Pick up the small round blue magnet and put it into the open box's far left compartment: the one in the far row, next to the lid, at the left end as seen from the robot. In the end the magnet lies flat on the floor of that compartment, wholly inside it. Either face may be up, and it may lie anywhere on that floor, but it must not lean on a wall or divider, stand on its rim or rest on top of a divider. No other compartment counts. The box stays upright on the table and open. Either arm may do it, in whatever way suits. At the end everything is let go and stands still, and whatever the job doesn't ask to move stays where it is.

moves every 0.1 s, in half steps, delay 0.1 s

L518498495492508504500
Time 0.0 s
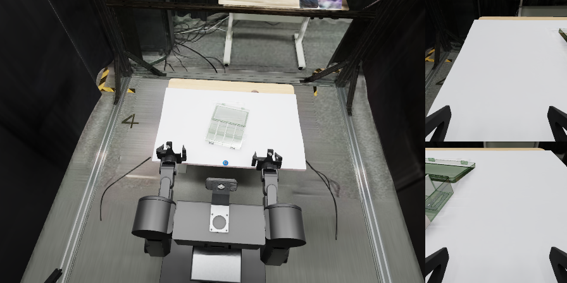C561 R569800400505539592600499496099e573795279 L451796408503535594600500497099e435795289

R498506496 L535502488483514511500
R496506496 L551488487481522515492
R498504498 L558480491479526517492
L556476493479526519492
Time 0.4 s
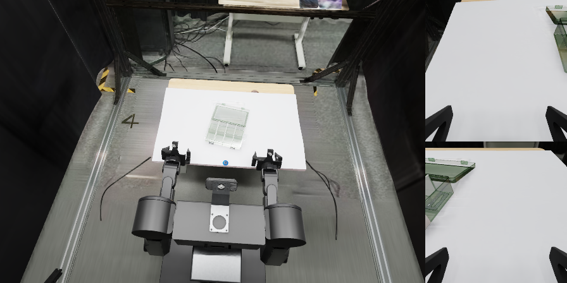C561 R569800400505539592600499496099e573795279 L459798405510549586599504486094e434795291

L558478491479524519500
L558482491479526519493
L558484491479526519495
L556486491479524519493
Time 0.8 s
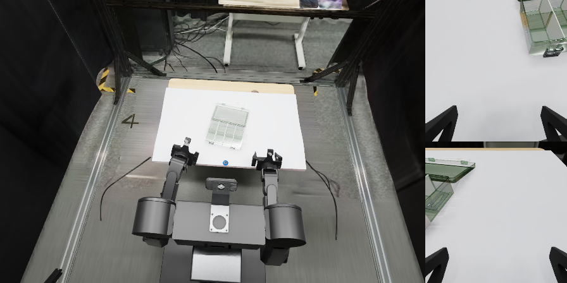C561 R569800400505539592600499496099e573795279 L471796402518566573594511467084e433795301

L559488489479526517495
L561490488479526515493
L564494490477526515495
L568498490475526515493
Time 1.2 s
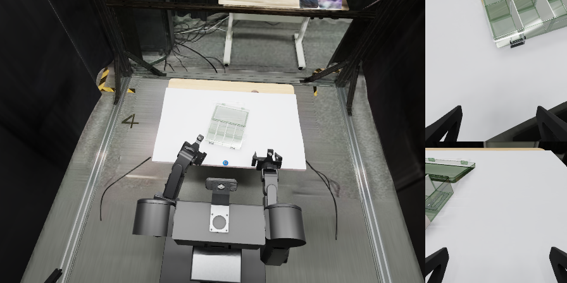C561 R569800400505539592600499496099e573795279 L483793398520581555583516446074e432790317

L572502490475524515495
L573502488473524514493e373360700
L531512490478532535500e386328709
L518518497480528537493
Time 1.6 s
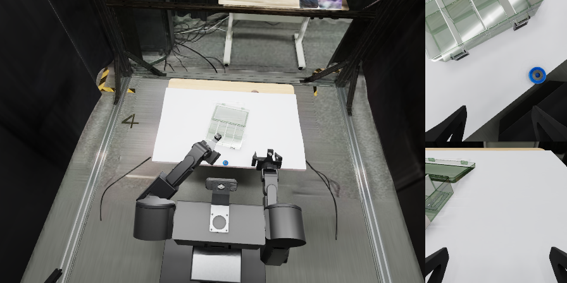C561 R569800400505539592600499496099e573795279 L499792394524592532570507429064e425775343

L546516493480526527500
L559522483473524522500e552408599
L559520487475526523500e565414588
L554514501481524521500
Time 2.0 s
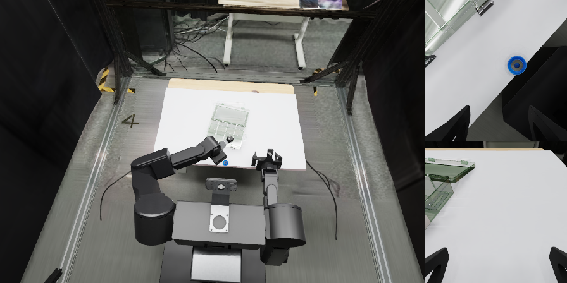C561 R569800400505539592600499496099e573795279 L508794390515598513556502417060e425755364

L552526497479522519500
L532528496485512515500e554460535
L514530505495504510500e536464526
L505530510496504508500
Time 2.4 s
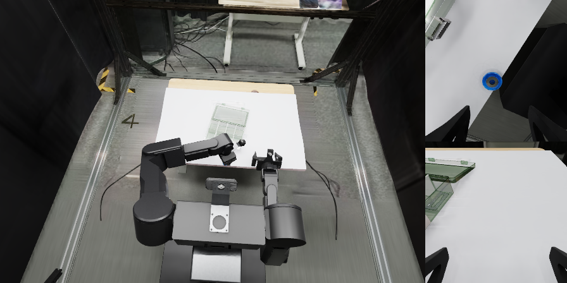C561 R569800400505539592600499496099e573795279 L518798389508600499544496410060e437746374

L508536502495504510500
L514530495494504506500
L512526493496504504500e525472517
L502526498e517462519
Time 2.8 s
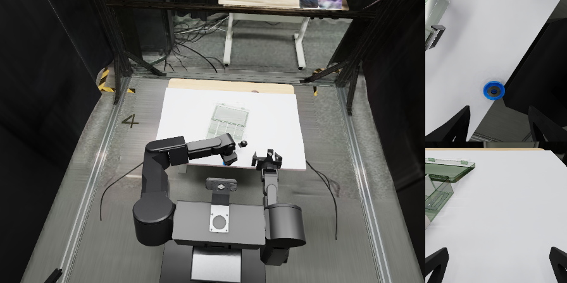C561 R569800400505539592600499496099e573795279 L520802389505600495542493409060e440743376

L493518510504502508500
L500514508
L502518502e517478511
L504520498e519472513
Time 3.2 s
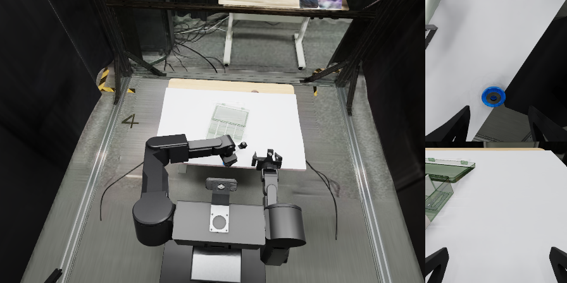C561 R569800400505539592600499496099e573795279 L519806389505600494542493409060e442739378

L496510506504502506500
L502502506
L502502504
L502500504
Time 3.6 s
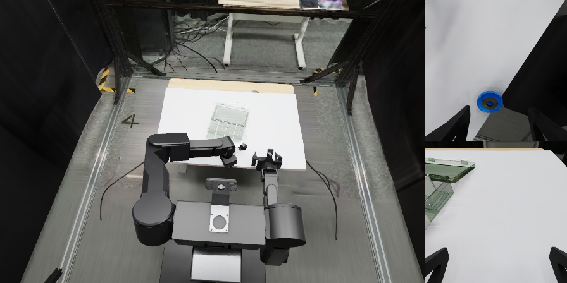C561 R569800400505539592600499496099e573795279 L519808388504600494541493409060e443736379

L502500504
L502502504
L502500504
hold
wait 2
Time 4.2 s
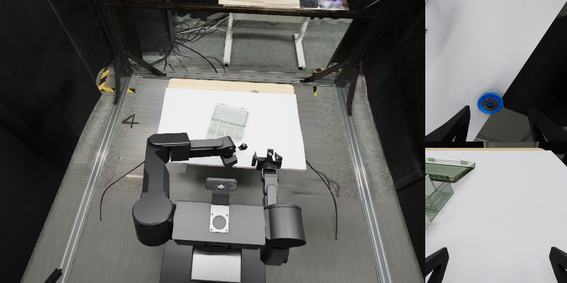C561 R569800400505539592600499496099e573795279 L519808389504600494541493409060e444736379

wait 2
L496504502
L492508504
L492508504
L490512503500498502500e504478508
L488516503e507476510
L486510507504502506500
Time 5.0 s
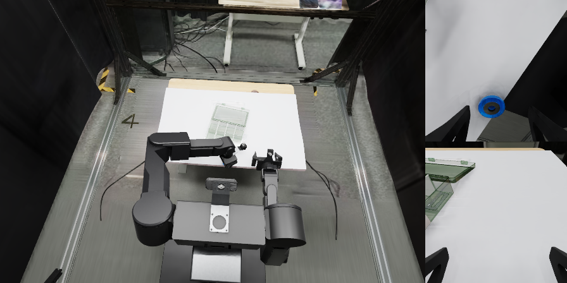C561 R569800400505539592600499496099e573795279 L519809389504600494542493409060e444735380

L494510502
L498512500
L498514500
L498516498e508494504
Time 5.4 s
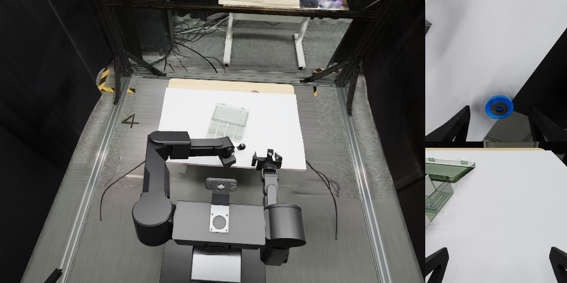C561 R569800400505539592600499496099e573795279 L518811390502600496542495409060e445733380

L500516494e510492503
L498510496
L498510498
L498512498
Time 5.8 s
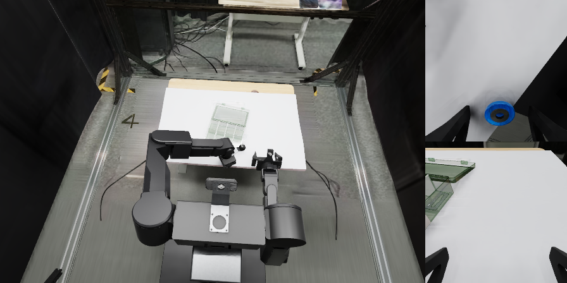C561 R569800400505539592600499496099e573795279 L518812390502600496542496409060e446732381

L500500500
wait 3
L500500498500502500460
L500500498500502500460
L500500500500500500473
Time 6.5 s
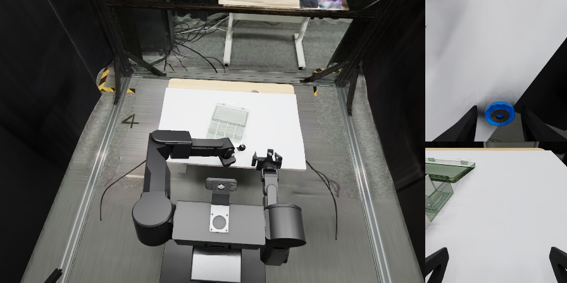C561 R569800400505539592600499496099e573795279 L518812390502600496542496409036e446732381

L500500500500500500491
L500500500500500500491
L500500500500500500491
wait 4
L498478504504508498490
L498458508506514498490
L488432533510522497490
